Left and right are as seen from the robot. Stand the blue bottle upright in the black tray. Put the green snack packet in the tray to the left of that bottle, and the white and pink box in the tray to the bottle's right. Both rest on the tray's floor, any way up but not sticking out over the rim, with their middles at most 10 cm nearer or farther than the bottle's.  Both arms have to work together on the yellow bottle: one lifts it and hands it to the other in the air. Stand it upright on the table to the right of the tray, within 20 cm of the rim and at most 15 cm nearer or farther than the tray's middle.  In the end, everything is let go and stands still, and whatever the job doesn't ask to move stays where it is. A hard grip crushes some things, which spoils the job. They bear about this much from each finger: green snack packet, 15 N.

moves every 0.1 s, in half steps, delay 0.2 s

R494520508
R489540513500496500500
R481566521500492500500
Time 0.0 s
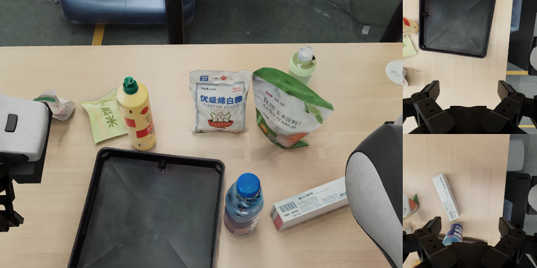C561 R560649308501600499502499400085e560563190 L433647309501600500501500400085e435563191

R475590525498486500500
R471606527496482500500
R469610529494480502500
R469610529494480502500
R468606530494480502500
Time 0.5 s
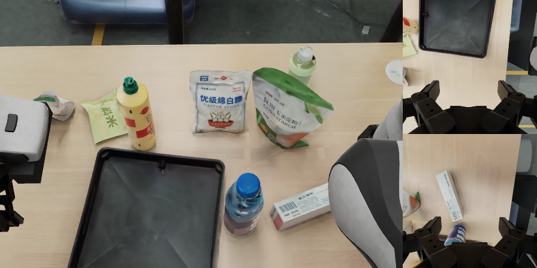C561 R558658311502600502507502400085e561561196 L433647309501600500501500400085e435563191

R468606530496480502500
R469604529496480502500
R469606529496480502500
R469606527496480502500
R467606526496480502500
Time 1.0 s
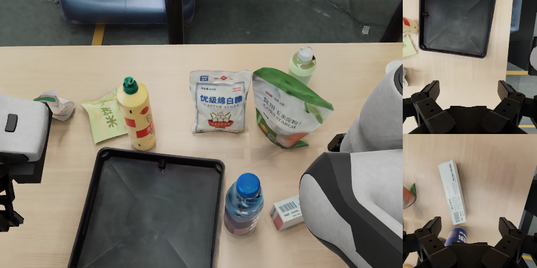C561 R554674317501600502518501402085e561557211 L433647309501600500501500400085e435563191

R467606526496480502500
R475580519494484502500
R477574519494486502500
R477564521496486502500
R477560525498488502500
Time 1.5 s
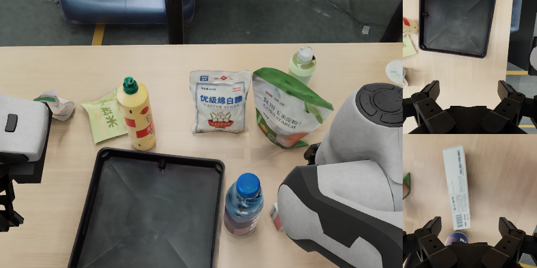C561 R550690321501600501527501404085e559555229 L433647309501600500501500400085e435563191

R479548519498490502500
R481546517496492502500
R483542515496492502500
R483540515498492502500
R483538513498494502500
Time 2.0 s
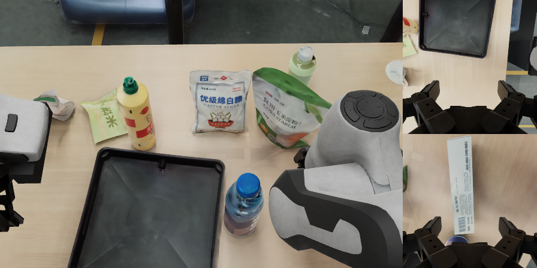C561 R548697324501600501532501405085e558556238 L433647309501600500501500400085e435563191

R483536511498494502500
R485536511
R485534511
R485536513
R485530511
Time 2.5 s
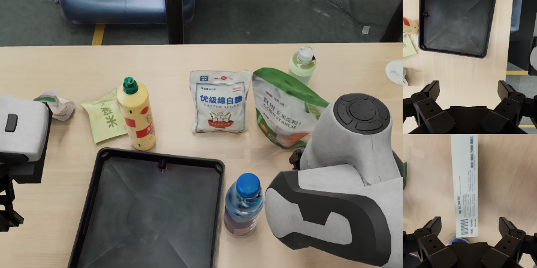C561 R547701325501600501534501406085e558557243 L433647309501600500501500400085e435563191

R488526509
R488522507
R490518506
R490516504
R490516504
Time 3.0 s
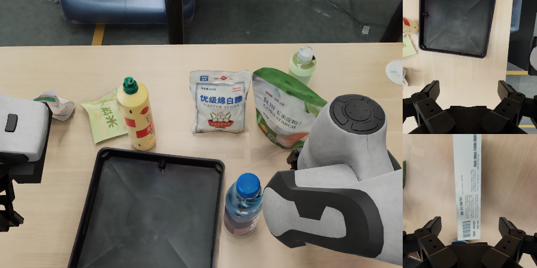C561 R546703326500600501534501406085e557558247 L433647309501600500501500400085e435563191

R490516504
R492512504
R496508502
hold
hold
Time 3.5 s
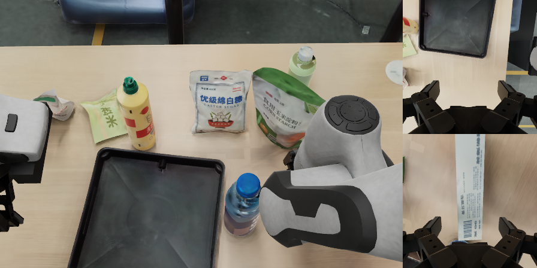C561 R545705326500600500536500407085e557558249 L433647309501600500501500400085e435563191

R500496500
R502494500
R502496498
R502496498
R502496498
R502496498
R502496498
R502496498
R502496498
R502496498
R502496498
R502496498
R502496498
R502496496
R502496496
R502498496
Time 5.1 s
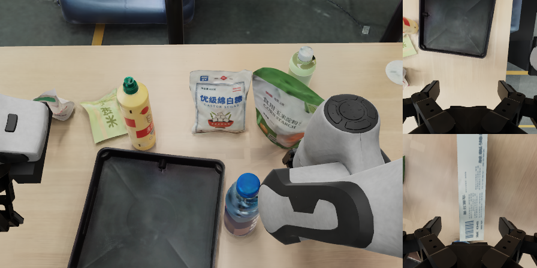C561 R545705327500600500535500407085e557558250 L433647309501600500501500400085e435563191

R502500494
R502502494
R502502494
R500520494 L509504520
R500540494498498500500 L520510539
R498552498 L531516564
R498562504 L542524582
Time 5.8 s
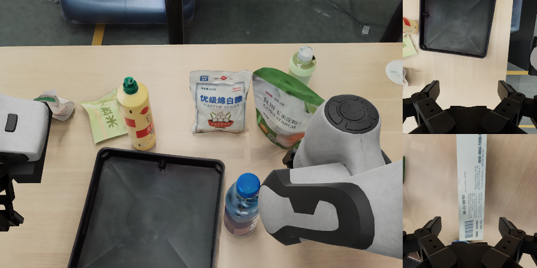C561 R545705326500600500536500407085e557559250 L433647310501600501501501400085e435562192

R498556508 L551530595
R498546510 L555534601494498498500
R497532512 L555536601494498498500
R497522514 L553534601494496498500
R497518516 L553532599494496498500
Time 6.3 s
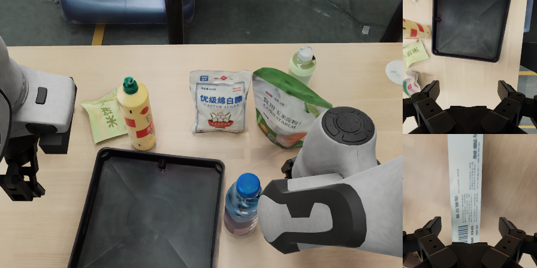C561 R545711324500600499536499407085e556560254 L439649322500600503500503400085e435558203

R497518514 L553530599494496498500
R497512512500500500460 L553530599496496498500
R497504512500500500460 L553530599496496498500
R498494508500500500460 L553530599
R500486506500500500460 L551532599
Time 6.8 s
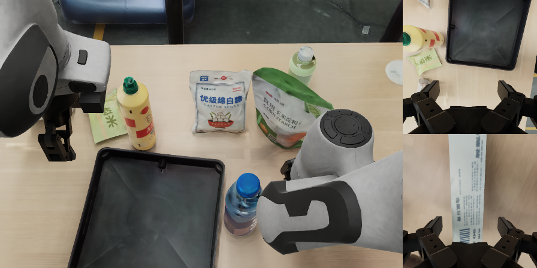C561 R545713326500600500536500407066e556561256 L447654340499600502500502400085e437555225

R500480502500500500460 L551532599
R500474500500500498460 L549532599
R500468498500500498466 L549532599
R500462498500500498466 L547532598
R500438496498498498466 L542530590
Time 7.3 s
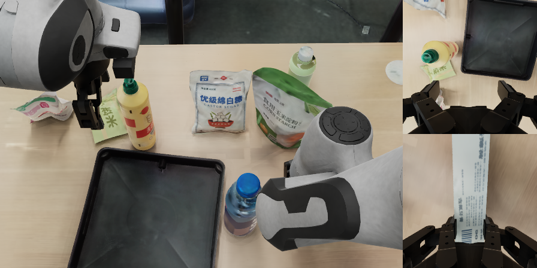C561 R545713327500600500536500407034e556561256 L455657354501600501500501400085e438557240

R500416494498496498490 L536528584
R500392492500488500490 L525524565
R500374492502484500490 L518520549
R501374488502482500490 L512514535
R501374484502482500490 L507510522
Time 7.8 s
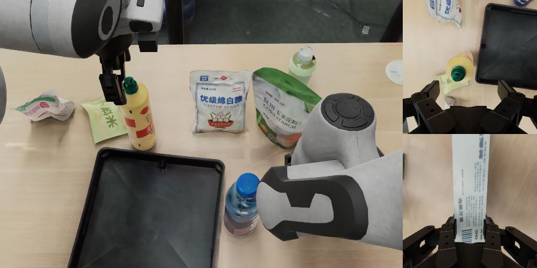C561 R544706328500600499539499408034e556559251 L462661367502600501501501400085e439560254

R501376482500482500490 L503508514
R501376482500482500490 L502506508498498506500
R499400484500486500490 L500508506498498506500
R497398484500486500490 L500508504496498506500
R495398482500484500490 L502508504
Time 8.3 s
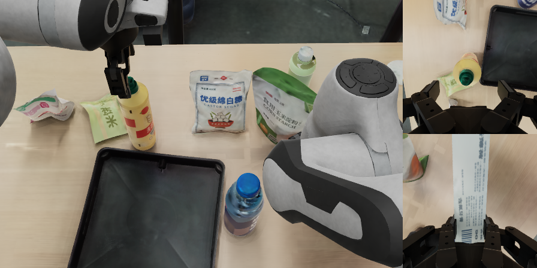C561 R545686328500600500550499413034e558555234 L463662370502600501501501400085e440562257

R493390482500482500490 L502506504
R493404482500484502490 L500504504
R485402479500484502490
R477400477500484502490
R473402475500484502490 L498496496
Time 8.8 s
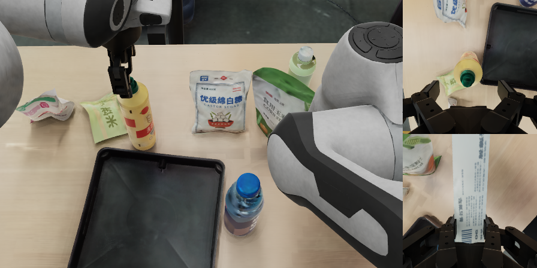C561 R544670329501600500560500420034e560555223 L463663371500600499502499400085e440562259

R459402474500484502490 L498496496
R447404471500482502490 L498498496
R457426472500486500490 L498498496
R445438469500486500490 L498498496
R436444467500486500490 L498498496
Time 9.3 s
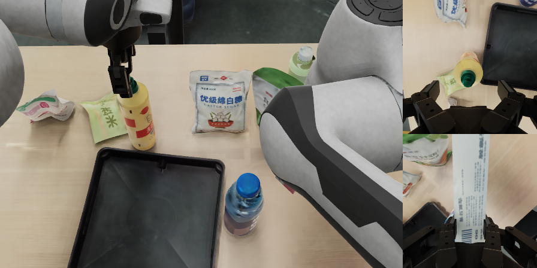C561 R538657328500600500568500426034e561556217 L463663371500600499502499400085e440563260

R422454464498484500490 L498498496
R412458464500482500490 L498498496
R408466463500480498490 L498498496
R408476465500482498490 L498498496
R410484466498482498490 L498498496
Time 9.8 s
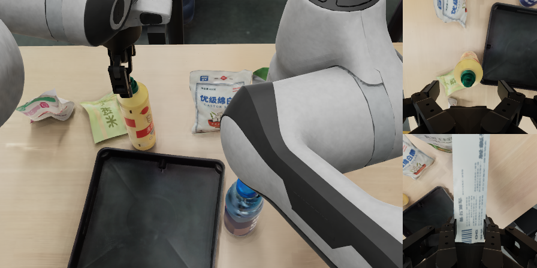C561 R524651326499600500576501435034e561556216 L463663371500600499502499400085e440563260

R409492470496484498490 L498498496
R409500474496484498490 L498498496
R407506477496484498490 L498498496
R407514477498484498490 L498498496
R407520479498484500490 L498500496
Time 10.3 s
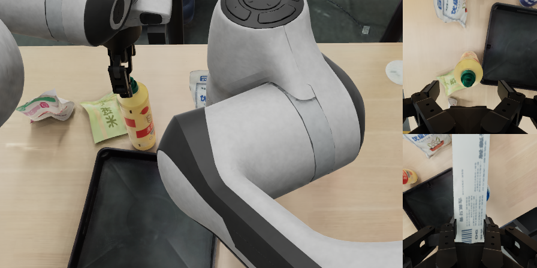C561 R507651321500600501584501446034e559556217 L463663371500600499502499400085e440563259

R413530480500486500490 L498500496
R419538478500486500490
R431550477500486498490
R441560473498486498490
R459572474500484498490
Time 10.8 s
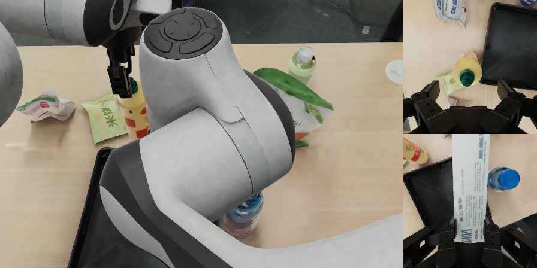C561 R491657317499600500591501458034e556555224 L463662371500600499502499400085e440562259

R475580473500484498490
R495588472502482498490
R511590471502480498490
R523588471502480496490
R527588471504480496490
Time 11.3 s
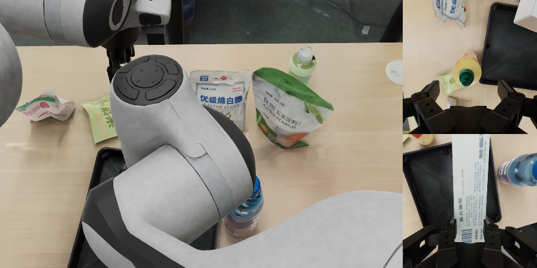C561 R483672313499600498595501468034e551556232 L463663370500600499502499400085e440562259

R529584473504480496490
R529586473504478496490
R527586475504478496490
R527584477504480496490
R521560483504486496490
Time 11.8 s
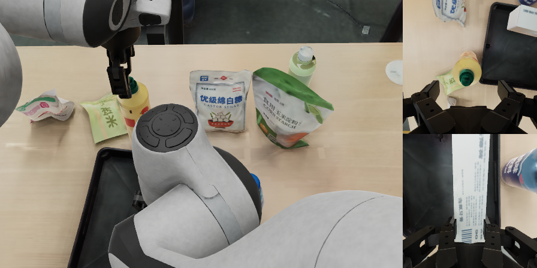C561 R486690309498600498598501480034e548557239 L463663370500600499502499400085e440562259

R519552487504490496490
R516544491504494496490
R516540495506494496490
R516530495504496496490
R516526497504500496490
